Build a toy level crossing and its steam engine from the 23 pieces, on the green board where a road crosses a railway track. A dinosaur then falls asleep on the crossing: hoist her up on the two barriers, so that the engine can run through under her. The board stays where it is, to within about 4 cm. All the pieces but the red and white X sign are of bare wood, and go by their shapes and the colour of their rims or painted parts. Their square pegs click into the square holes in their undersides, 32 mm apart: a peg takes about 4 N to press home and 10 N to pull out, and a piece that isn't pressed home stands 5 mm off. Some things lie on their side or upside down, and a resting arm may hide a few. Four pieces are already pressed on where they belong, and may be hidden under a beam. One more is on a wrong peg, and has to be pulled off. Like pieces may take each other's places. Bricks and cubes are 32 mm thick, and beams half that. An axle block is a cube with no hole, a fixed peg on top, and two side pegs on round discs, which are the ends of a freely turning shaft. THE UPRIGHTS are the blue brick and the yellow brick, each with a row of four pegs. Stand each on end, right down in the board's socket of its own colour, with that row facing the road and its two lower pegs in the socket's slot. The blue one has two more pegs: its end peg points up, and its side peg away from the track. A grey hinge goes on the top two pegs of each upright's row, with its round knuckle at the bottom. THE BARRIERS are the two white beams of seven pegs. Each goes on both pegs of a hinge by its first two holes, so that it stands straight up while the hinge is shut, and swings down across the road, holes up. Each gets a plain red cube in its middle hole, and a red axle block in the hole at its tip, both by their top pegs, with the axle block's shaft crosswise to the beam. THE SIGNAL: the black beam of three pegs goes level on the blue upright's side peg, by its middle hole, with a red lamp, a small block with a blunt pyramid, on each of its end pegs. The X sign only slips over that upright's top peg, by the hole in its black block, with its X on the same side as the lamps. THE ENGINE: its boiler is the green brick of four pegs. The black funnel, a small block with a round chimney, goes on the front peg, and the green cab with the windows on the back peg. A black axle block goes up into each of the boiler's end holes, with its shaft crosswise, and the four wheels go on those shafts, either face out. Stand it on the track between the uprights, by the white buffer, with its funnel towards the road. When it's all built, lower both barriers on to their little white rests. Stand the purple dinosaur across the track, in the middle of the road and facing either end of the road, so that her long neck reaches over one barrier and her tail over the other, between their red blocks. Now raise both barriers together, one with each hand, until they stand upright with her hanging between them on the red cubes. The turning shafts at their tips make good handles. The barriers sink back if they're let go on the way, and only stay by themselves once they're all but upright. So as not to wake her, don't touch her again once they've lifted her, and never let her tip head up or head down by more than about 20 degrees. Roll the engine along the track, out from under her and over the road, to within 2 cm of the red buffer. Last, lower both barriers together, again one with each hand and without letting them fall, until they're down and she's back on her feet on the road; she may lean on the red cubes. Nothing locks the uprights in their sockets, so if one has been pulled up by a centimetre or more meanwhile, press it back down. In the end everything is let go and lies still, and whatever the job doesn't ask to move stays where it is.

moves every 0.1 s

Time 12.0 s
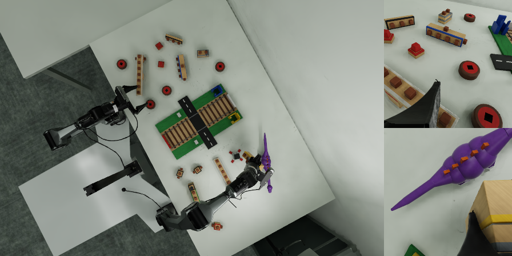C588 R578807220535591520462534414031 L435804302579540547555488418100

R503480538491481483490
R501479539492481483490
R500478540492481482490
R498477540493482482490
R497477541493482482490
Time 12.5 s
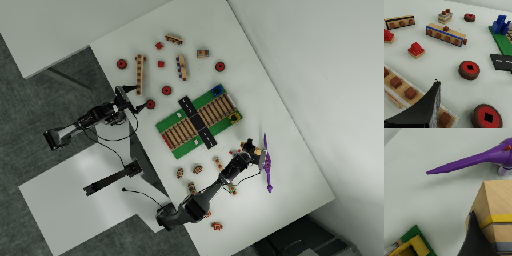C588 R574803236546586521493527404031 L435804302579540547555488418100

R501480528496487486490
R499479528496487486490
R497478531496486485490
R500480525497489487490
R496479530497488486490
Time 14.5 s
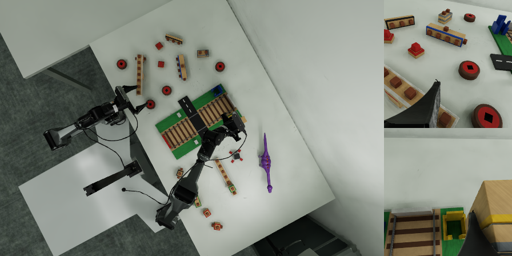C588 R557796269564569534550496413031 L435804302579540547555488418100

R492489520506495496490
R492489520507495497490
R492489519507496497490
R492489519507496498490
R492489518507496498490
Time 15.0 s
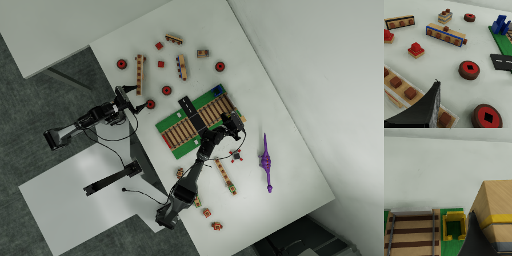C588 R557796269565569534551494414031 L435804302579540547555488418100

R493489518508497499490
R492489518508497499490
R493490517508497499490
R493490517507497499490
R493490516507497499490
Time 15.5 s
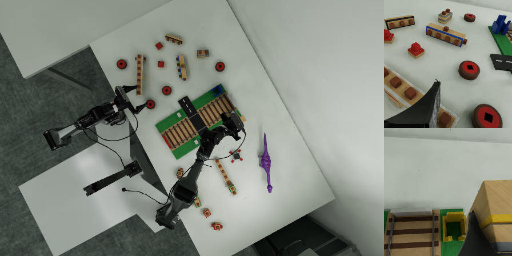C588 R557797270565568534551493414031 L435804302579540547555488418100

R493490516507497500490
R493490516507497500490
R493490515507497500490
R493490515507497499490
R493490515507497500490
R493490515507497500490
R493490515507497500490
R493490515507497500490
R493490515507497500490
R488486525510496499490
R483482534514494499490
R482484535514494499490
R481486534514494499490
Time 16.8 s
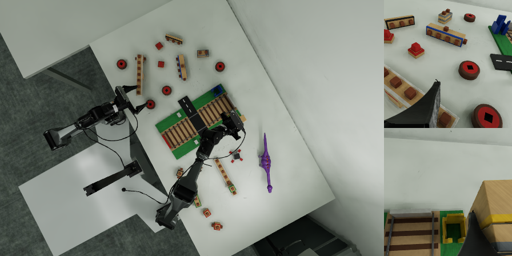C588 R557797270567567534551492414031 L435804302579540547555488418100

R481489534514494500490
R481492533513494501490
R484496523509495501490
R504503496
R519508483496505499490
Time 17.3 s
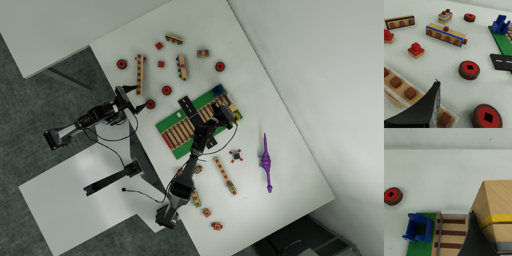C588 R546795285560561553560509421031 L435804302579540547555488418100

R521512479494506498490
R521514480494505497490
R521517480494505497490
R521517481494505497490
R522517481494505497490
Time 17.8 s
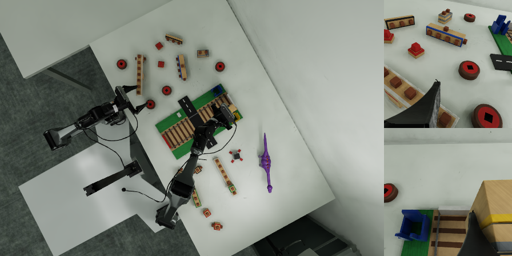C588 R546801285560561552560509420031 L435804302579540547555488418100

R522515481494505497490
R522513480494505497490
R522511480494505497490
R523510480494505497490
R523508480495505497490
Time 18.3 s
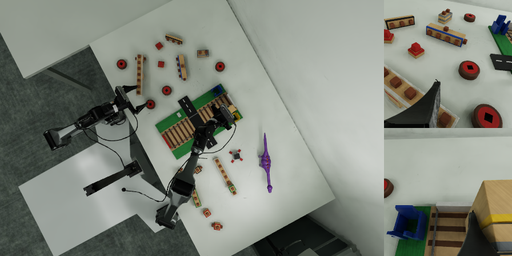C588 R546806285560561552560510420031 L435804302579540547555488418100

R523508480495505497490
R522508480494505497490
R522508480494505497490
R522506480494505497490
R522503480494506497490
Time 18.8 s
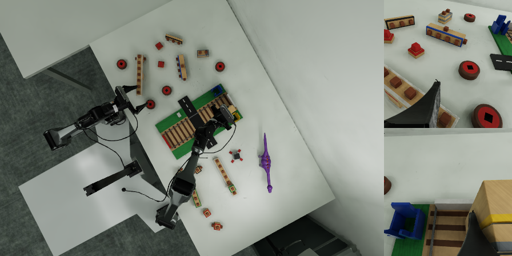C588 R547809285559561552560510421031 L435804302579540547555488418100

R522501480494506496490
R522501479494506496490
R522501479494506496490
R521501480494505497490
R519501481494505497490
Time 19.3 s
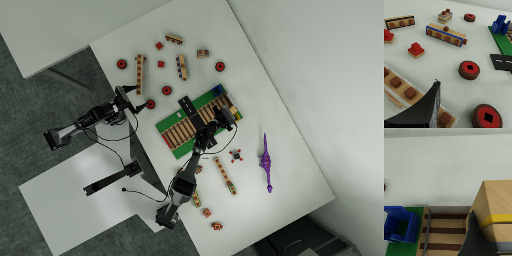C588 R549809283561561551558509419031 L435804302579540547555488418100

R513500486495504498490
R509500490496503498490
R509499490497502498490
R508500490497503499490
R508500491497503499490
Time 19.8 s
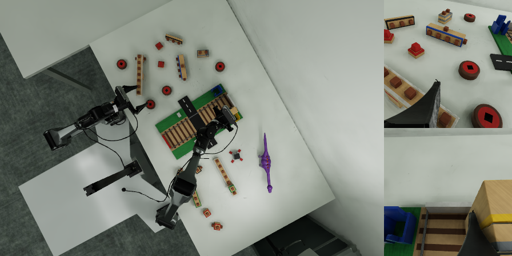C588 R549809283561561550559508419031 L435804302579540547555488418100

R508500491497502499490
R507500491497502499490
R507500492498503499490
R508500492498503500490
R508500491498503500490
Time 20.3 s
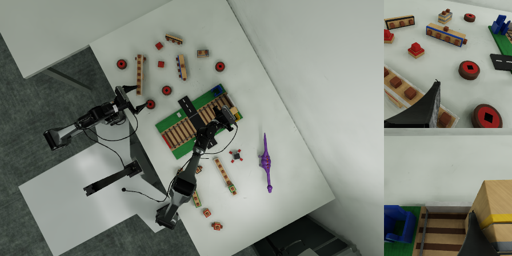C588 R549809283561561550559507420031 L435804302579540547555488418100

R508500491498503500490
R508500492498503500490
R508500492498503500490
R508500491499503500490
R506501492498503500490
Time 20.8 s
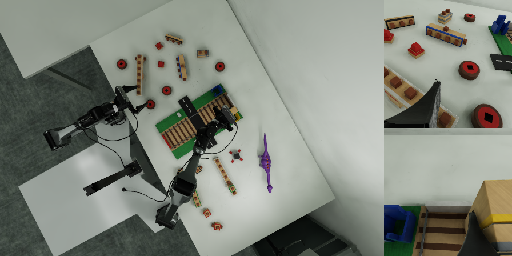C588 R549809283561561550559506420031 L435804302579540547555488418100

R504502493497503500490
R506502492497503500490
R508501491498503500490
R508502491498503500490
R507502490498503500490
R507504491498503500490
R506506492498503501490
R506506492498503501490
R506505492498503500490
R506505492498503500490
